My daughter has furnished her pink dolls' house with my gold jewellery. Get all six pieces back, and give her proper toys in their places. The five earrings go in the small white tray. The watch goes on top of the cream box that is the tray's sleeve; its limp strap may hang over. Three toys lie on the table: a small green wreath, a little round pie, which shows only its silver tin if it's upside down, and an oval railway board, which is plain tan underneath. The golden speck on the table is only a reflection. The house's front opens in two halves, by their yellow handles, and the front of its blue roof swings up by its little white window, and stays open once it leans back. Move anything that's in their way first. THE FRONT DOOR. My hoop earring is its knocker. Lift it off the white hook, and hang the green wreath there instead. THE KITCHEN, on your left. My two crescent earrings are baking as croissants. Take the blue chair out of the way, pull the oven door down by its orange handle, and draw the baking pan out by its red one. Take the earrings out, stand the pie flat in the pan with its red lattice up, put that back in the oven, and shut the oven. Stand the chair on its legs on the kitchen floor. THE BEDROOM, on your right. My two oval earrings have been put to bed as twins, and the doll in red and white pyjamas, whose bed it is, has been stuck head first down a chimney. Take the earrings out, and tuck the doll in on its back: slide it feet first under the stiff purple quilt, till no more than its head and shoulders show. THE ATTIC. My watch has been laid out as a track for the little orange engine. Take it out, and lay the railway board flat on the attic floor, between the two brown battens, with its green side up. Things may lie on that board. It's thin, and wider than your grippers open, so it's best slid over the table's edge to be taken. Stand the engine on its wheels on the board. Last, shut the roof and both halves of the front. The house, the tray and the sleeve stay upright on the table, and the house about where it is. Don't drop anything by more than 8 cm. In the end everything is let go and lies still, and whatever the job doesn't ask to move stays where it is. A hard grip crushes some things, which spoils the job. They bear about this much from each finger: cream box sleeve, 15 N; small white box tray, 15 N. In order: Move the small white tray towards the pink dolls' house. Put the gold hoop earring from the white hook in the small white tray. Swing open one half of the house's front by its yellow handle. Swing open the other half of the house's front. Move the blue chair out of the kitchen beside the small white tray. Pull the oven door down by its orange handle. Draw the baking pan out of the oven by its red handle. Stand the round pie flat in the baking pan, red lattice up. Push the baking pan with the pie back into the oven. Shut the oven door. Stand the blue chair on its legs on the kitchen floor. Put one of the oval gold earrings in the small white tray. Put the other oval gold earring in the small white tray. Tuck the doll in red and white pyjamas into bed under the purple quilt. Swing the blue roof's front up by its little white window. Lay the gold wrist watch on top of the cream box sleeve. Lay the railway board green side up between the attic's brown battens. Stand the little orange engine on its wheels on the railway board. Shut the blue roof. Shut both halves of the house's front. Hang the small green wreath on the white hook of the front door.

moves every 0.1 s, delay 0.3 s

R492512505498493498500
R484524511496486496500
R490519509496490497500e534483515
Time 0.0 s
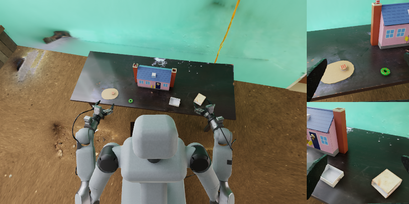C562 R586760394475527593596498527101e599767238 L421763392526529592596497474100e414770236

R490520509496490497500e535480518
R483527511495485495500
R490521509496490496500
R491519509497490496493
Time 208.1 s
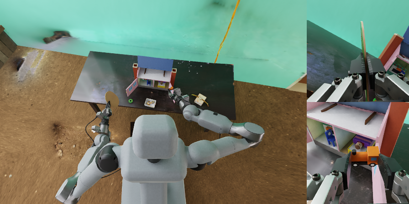C562 R535772425467542584593500536039e638721315 L420780401508497600586450491003e391755243

L519488498503504518498
L523488499503505518498
L525490501503505518498
L526491502503505518498
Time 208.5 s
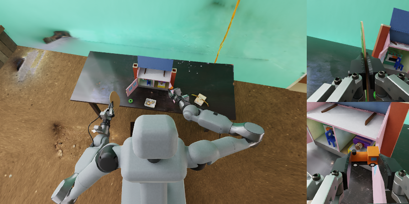C562 R535772425467542584593500536039e638721315 L428775398517496598595476483003e389751242

L527491504504504518498
L529490506505504517498
L530492508505505517498
L530492509506505518498
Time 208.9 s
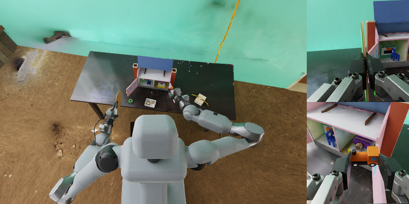C562 R535772425467542584593500536039e638721315 L438772398524497597597504476003e386750245

L531493510506504517498e504518515
L532493511506504517498e506520516
L532493512506503517498
L532493512506503517498
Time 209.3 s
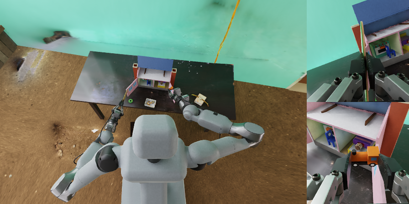C562 R535772426467542584593500536039e638721315 L451771401531497595590531471003e386754251

L532493513506504516498
L531493514506503517498
L532496515506502518498
L533496516506503517498
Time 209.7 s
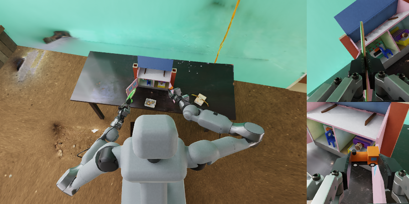C562 R535772426467542584593500536039e638721315 L464770405536498593578556471003e388761258

L532497518506502517498
L530498519506501518498
L532500521506500517498
L530500523507499517498e517521535
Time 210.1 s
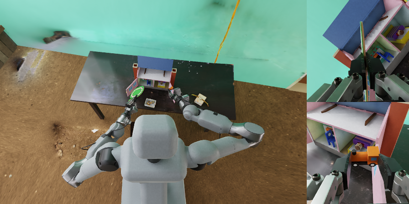C562 R535772426467542584593500536039e638721315 L476769411539500592559577475003e390768270

L530502524506499517498
L528504526506498517498
L518501517504499510498
L518503517503499509498
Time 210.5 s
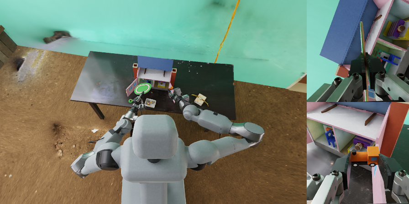C562 R535772426467542585593500536039e638721315 L488770419537501593537592484003e396775282

L521505523505497514498e524515527
L519503518504498510498e523514518
L517504519503498510498
L519506525505497514498
